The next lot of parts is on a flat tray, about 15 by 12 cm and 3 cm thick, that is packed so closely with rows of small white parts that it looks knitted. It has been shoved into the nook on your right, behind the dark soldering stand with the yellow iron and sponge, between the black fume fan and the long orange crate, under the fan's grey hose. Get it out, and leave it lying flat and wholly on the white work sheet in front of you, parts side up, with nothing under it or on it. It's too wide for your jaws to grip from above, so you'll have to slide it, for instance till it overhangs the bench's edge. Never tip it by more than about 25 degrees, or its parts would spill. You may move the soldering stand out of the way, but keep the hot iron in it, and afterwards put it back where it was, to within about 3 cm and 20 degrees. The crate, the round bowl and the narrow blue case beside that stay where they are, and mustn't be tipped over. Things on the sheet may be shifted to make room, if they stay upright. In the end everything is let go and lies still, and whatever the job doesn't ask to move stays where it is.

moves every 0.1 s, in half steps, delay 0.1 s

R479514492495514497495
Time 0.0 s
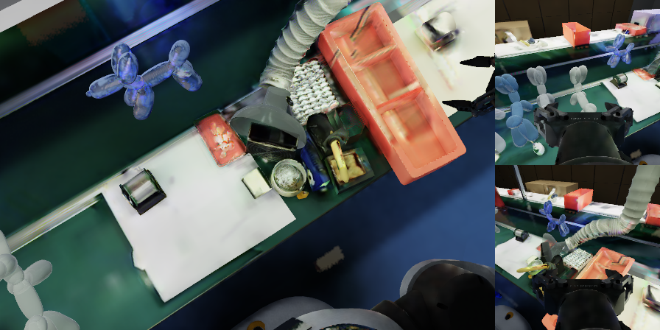C570 R602733379427558537547502588103e654705263 L385734237484558580598500520102e466701119

R459526486492526494495
R441532473490526493491
R438530473490526493493e497492452
R436528472490526493490e512426455
R441536469490528490493
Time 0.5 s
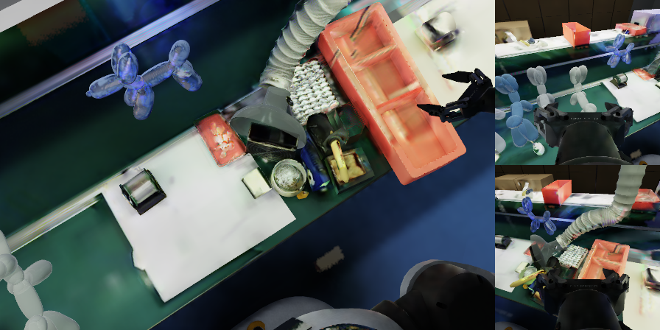C570 R592739377441564550568506573092e653705254 L385734237484558580598500520102e466701119

R445542466486528488491
R444540465487526491494e511398508
R443540467488524489491
R441538469488526489493
R436534470489526492490e506482561
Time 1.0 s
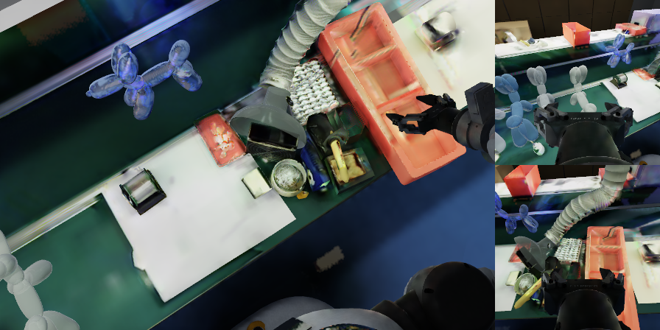C570 R580748372463573557587506549080e656684254 L385734237484558580598500520102e466701119

R436534470489524492493
R437534471489524492491
R436532472490526493494
R436530472490526493491
R436532472489524492493
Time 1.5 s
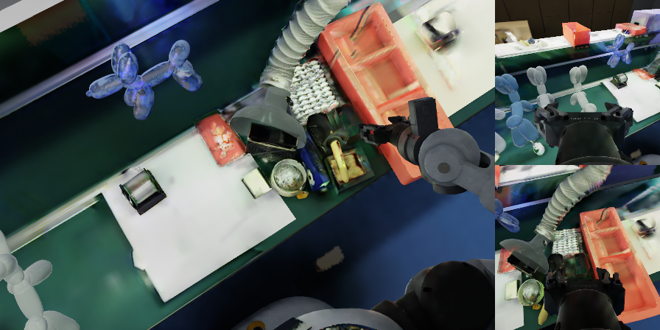C570 R567757366485581557598503522067e656683276 L385734237484558580598500520102e466701119

R457518485493512495495
R465518487498504499500e479510558
R472522488498508499500e476508559
R465522483496506499500
R480512491
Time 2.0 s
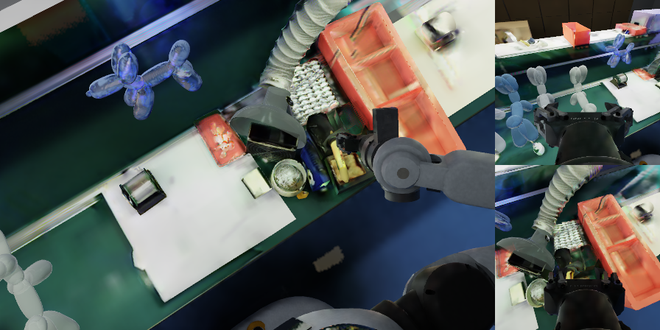C570 R557763362495584555600500509061e650684300 L385734237484558580598500520102e466701119

R486512495
R489514495
R489516492
R490514493
R492512494
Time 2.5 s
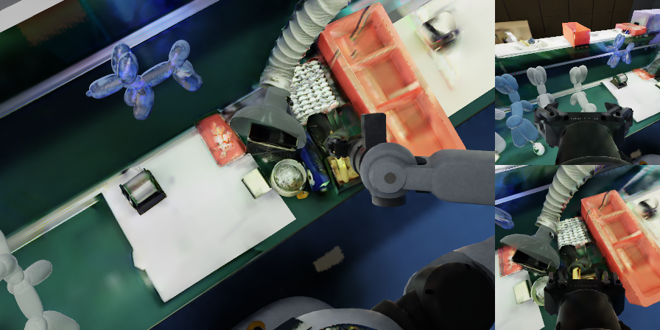C570 R554766361495584554600501509061e646683307 L385734237484558580598500520102e466701119

R493510495
R493510495
R493510495
R495508497
R498506499
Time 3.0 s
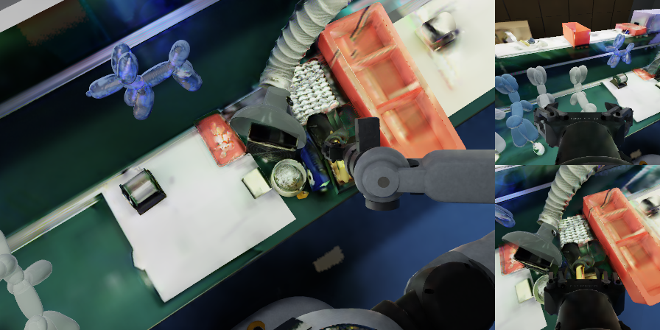C570 R551768360495584554600501509061e644683311 L385734237484558580598500520102e466701119

hold
hold
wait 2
R502504501
R501508506
R500512507
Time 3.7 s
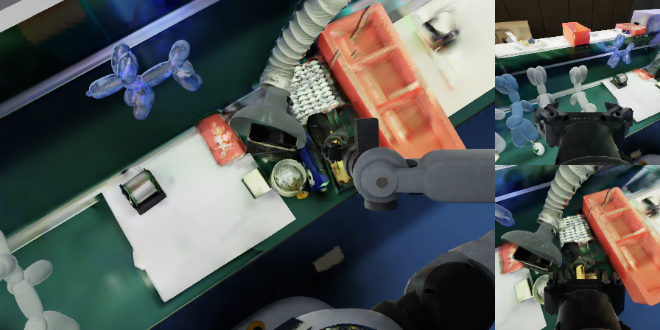C570 R551769360495584554600500509061e643683312 L385734237484558580598500520102e466701119

R500512507
R501512506500498500500
R500510507
R501512506
R500510507
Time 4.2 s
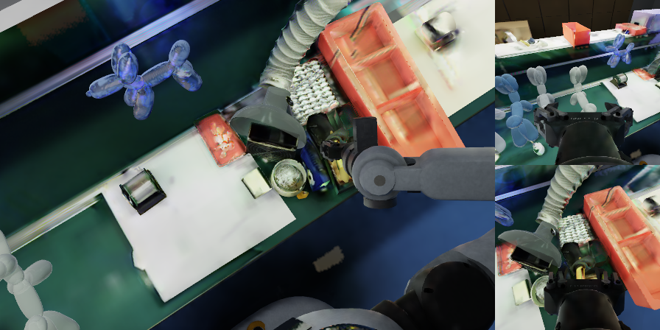C570 R551772362494584554600500510061e643683312 L385734237484558580598500520102e466701119

R499508504
R499508504
R499510504
R500510507500498500500
R500510507
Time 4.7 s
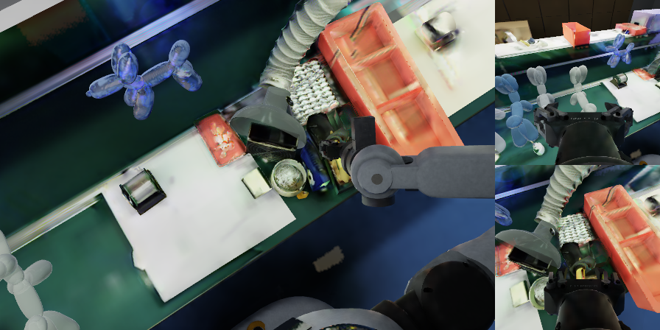C570 R551774363494584554600500510061e642683314 L385734237484558580598500520102e466701119

R501512506
R499512504
R500512507
R499506504
R499506504
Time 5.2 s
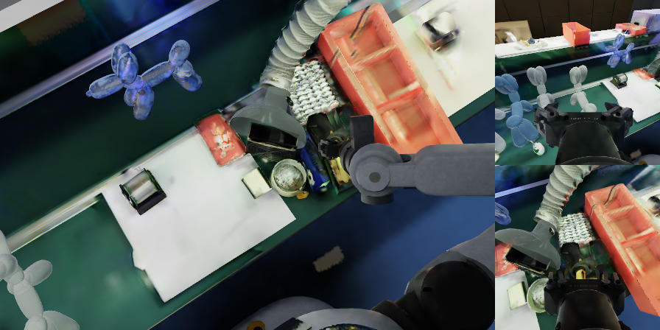C570 R551776365494584554599500511061e641683315 L385734237484558580598500520102e466701119

R499510504
R500512507500498500500
R501512506
R501510506
R501510506e493490510
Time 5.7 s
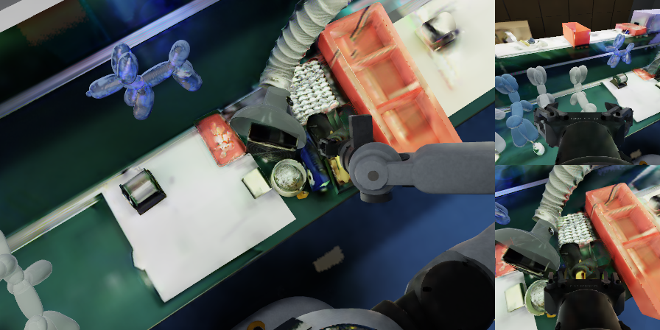C570 R551779366494584554599500511061e641683316 L385734237484558580598500520102e466701119

R500510507e492490511
R498506510
R497504508
R499502504500498500460
R499500502500498500460
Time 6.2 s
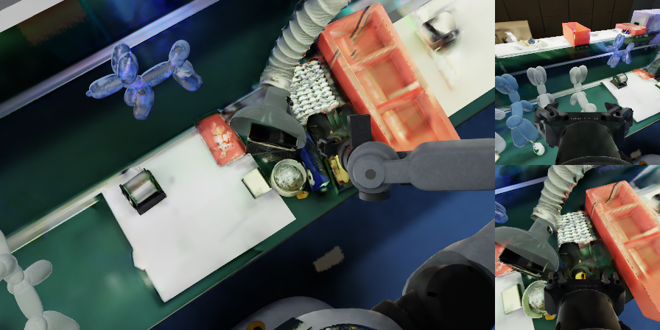C570 R551781367494584554599500511061e639682317 L385734237484558580598500520102e466701119

R500500503500500500460
R500498503500500500468
R500498503500500500469
R500498503500500500469
hold
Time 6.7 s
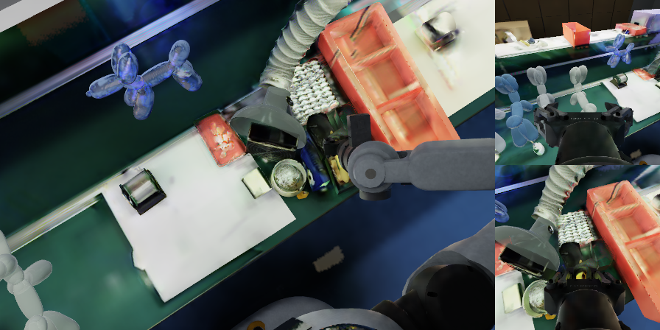C570 R550781367493584554599500512033e640682317 L385734237484558580598500520102e466701119

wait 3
R502488501
R502476501
R497440500
R491410499
R490392503
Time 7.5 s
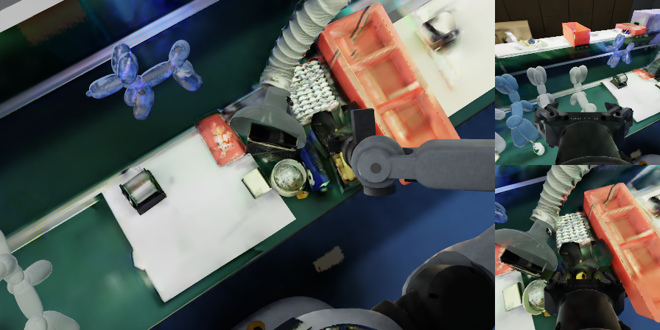C570 R553775367495585552599499512033e642682313 L385734237484558580598500520102e466701119

R492390501
R492418504
R489446505506498502490
R494476501
R493488500
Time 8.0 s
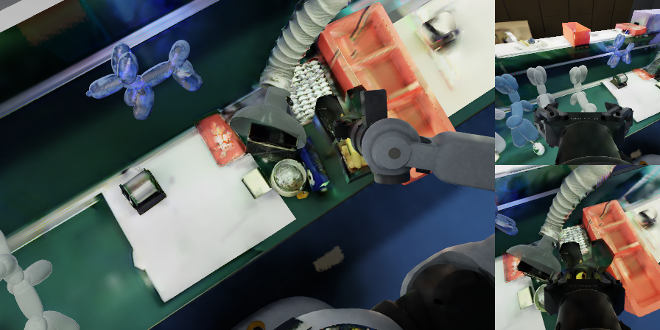C570 R552757367494584553599499511033e646684308 L385734237484558580598500520102e466701119

R494494498
R494494498
R496494499
R496496499
R496498499
hold
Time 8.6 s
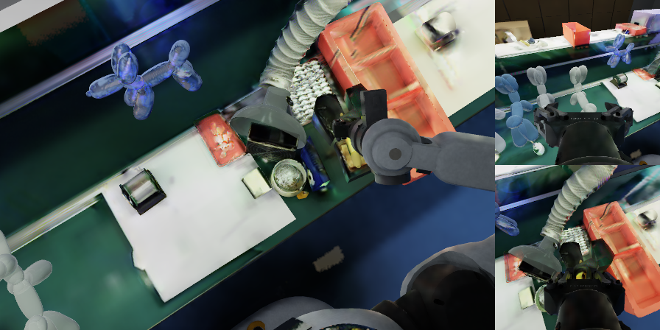C570 R552755367494584554599500512033e646685307 L385734237484558580598500520102e466701119

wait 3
R523500516500504500490
R547500531500506500490
R563500542500510500490
R562498541499510502490
R562498541500508500490
R562498541500508500490
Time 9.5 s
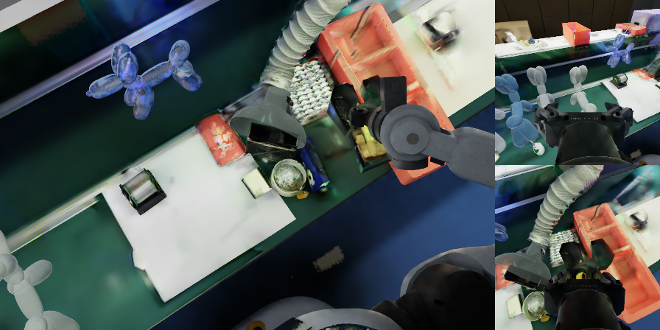C570 R563755374496584554600500508033e650688298 L385734237484558580598500520102e466701119

R560500540500510500490
R562500541502510501490
R562500541500508500490
R563500539500510500490e507494480
R562498541500510500490e507490483
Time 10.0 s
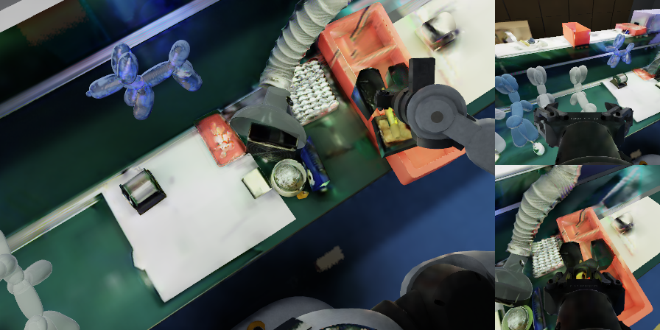C570 R577755384499584554600500502033e653691291 L385734237484558580598500520102e466701119

R564502538498508499490
R566504539500508500490
R564502538500510500490
R564502538498510499490
R560500540500508500490e502484497
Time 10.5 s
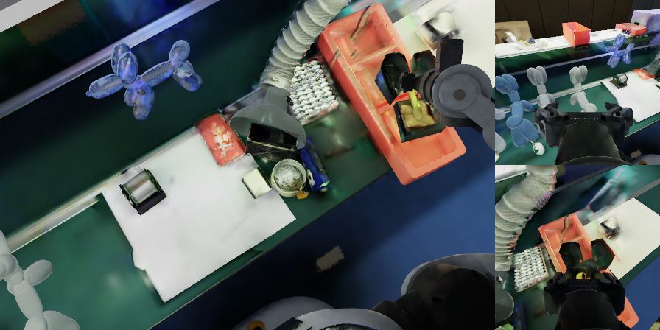C570 R592755394503584554600500495033e654690287 L385734237484558580598500520102e466701119

R563500539500508500490e502480497
R565502536498510499490
R564502538500510500490
R563502539500508500490
R564502538500508500490
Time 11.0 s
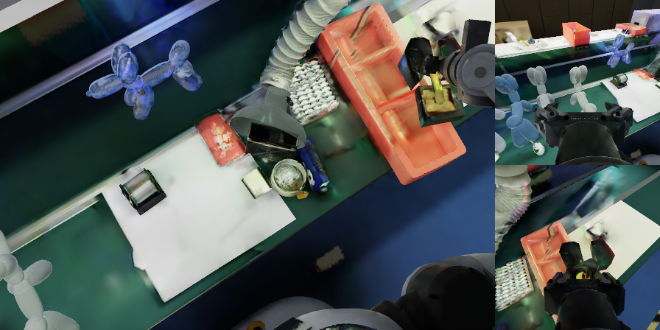C570 R607755403506584554599500489033e654688288 L385734237484558580598500520102e466701119

R563500539500508500490e498482510
R560498540500508500490e497480515
R564502538498508499490
R565504536498510499490
R562502537500510500490
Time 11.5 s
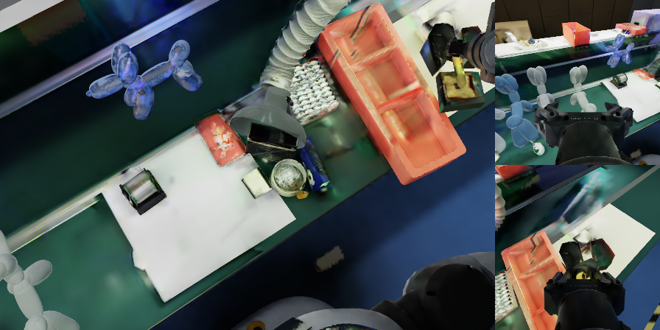C570 R620755412509584554599500484033e653685290 L385734237484558580598500520102e466701119

R546518528500506500490
R536536518
R521558505
R511568498
R506548495
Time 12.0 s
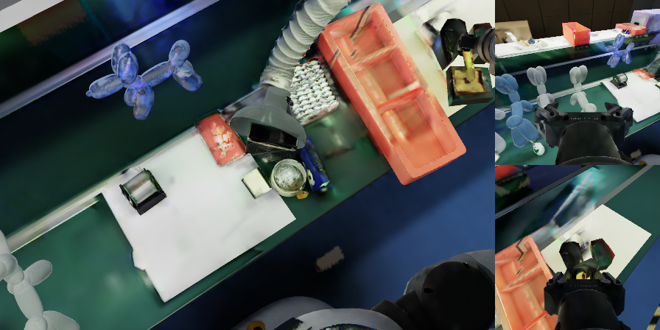C570 R629761419511583554598501480033e652683294 L385734237484558580598500520102e466701119

R505540496
R504542501
R505548493
R508528496e498510503
R508522499e498512503
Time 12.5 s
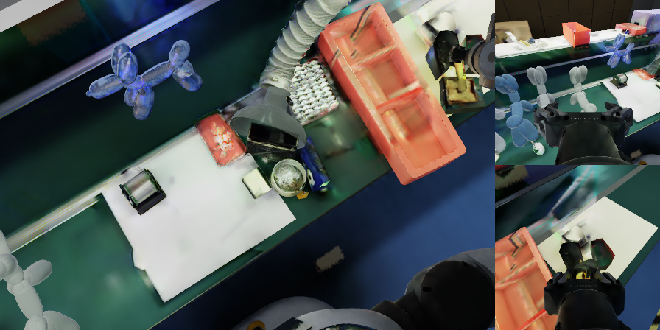C570 R629773418511584553598500480033e651683296 L385734237484558580598500520102e466701119

R503520502
R504522501
R503518500
R506516499
R507516497
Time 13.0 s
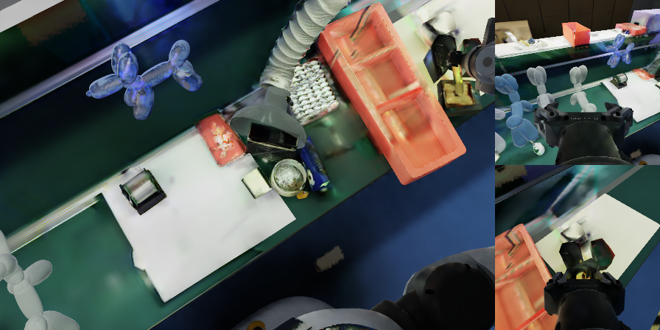C570 R629777419511584553598500480033e651684297 L385734237484558580598500520102e466701119

R506516499
R504516498
R504514498
R507510497498502499525
R507506497498502499525
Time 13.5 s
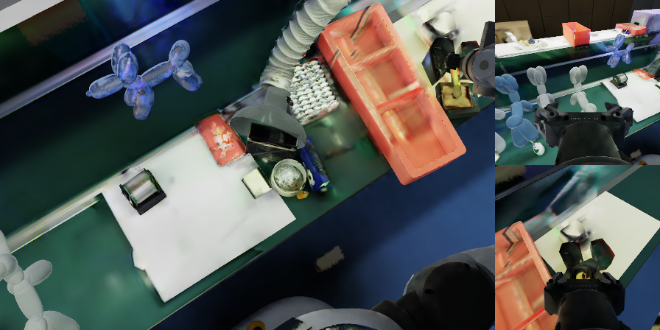C570 R629780419511584553598500480033e650684298 L385734237484558580598500520102e466701119

R504504498500502500521
R505506496499502502506
R505508493
R505506493
R503504495
